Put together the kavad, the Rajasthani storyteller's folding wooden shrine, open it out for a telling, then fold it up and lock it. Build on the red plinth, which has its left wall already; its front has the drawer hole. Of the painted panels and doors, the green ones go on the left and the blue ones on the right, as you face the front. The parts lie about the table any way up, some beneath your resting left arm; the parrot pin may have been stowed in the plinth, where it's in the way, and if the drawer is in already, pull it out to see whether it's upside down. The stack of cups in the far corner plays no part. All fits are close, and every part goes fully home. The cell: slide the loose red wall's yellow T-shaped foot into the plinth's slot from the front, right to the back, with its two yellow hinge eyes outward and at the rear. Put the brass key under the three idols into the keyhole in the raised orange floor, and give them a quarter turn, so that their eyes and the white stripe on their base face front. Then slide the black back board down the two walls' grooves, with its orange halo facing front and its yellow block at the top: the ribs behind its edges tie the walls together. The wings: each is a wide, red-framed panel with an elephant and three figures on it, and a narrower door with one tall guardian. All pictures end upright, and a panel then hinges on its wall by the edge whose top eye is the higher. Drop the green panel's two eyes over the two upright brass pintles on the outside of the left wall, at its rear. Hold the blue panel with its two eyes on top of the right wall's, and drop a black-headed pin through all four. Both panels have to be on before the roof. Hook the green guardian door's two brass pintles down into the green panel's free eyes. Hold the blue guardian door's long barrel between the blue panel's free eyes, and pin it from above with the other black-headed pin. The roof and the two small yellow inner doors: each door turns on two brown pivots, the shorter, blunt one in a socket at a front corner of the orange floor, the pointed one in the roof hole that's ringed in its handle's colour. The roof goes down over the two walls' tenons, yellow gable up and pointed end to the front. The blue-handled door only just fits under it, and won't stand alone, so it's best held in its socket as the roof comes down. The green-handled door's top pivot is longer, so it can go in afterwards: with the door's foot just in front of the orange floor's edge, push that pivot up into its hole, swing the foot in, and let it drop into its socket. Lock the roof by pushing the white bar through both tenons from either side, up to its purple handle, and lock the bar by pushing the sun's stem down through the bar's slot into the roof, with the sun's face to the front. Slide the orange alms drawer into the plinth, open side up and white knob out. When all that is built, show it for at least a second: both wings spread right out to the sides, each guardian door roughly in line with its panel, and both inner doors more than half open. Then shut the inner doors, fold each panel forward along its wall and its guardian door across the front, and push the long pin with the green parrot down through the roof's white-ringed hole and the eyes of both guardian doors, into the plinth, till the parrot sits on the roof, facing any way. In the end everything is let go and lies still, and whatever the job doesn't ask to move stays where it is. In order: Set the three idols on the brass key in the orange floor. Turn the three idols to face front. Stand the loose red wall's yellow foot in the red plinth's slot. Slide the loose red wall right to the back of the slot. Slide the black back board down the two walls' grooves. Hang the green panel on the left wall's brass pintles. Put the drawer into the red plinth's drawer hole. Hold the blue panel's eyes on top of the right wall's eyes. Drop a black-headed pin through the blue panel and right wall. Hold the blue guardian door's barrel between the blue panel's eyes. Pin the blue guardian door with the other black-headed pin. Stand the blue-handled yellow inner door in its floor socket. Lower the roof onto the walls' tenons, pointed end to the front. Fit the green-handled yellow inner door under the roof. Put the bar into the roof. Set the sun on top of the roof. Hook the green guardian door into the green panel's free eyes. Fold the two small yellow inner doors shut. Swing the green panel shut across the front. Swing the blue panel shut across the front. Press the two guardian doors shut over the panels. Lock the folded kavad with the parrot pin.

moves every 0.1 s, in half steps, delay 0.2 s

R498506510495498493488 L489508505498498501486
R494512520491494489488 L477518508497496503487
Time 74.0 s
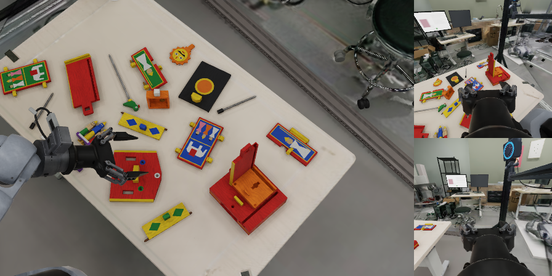C566 R617785285562528573577498436090e513774163 L466777366578557526531500405090e368731265

R487524541482488479491e555492480 L455534518495490504491
R483530551475484469500e571492482 L441544524493486505500
R470540570467478460500 L419562534491480509500
R461546581462476453500 L408572539490476511500
R458546587460474450500 L398576541490474511500
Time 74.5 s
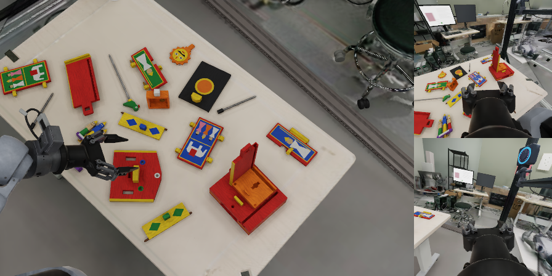C566 R614791295561528574579468447079e523774162 L455785371573561530540498408077e368731264

R455546586459472448500 L399576543491474510500
R452544585459472446500 L398576545493474510500
R451542583459474446500 L399576545495474509500
R448538580460474445500 L400578546496474511500e503508516
R446536576460472445500 L405578547496474511500e503510523
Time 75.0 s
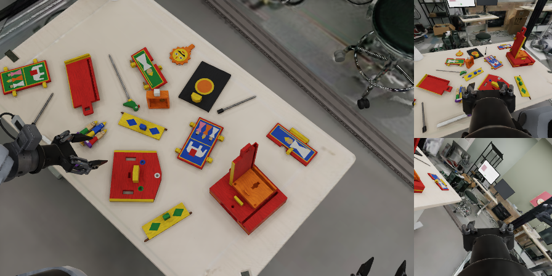C566 R604800315557527578558420485079e540773170 L430804383559569542560497420077e369733265

R448534569462474445500e537498554 L418574543495478509500
R448530565465474446500e523502557 L428570541495482509500
R444532562464476448500 L451560537496486506500
R447524558465476446500 L472550530498490505500
R444518560466474443500e519496557 L494538520
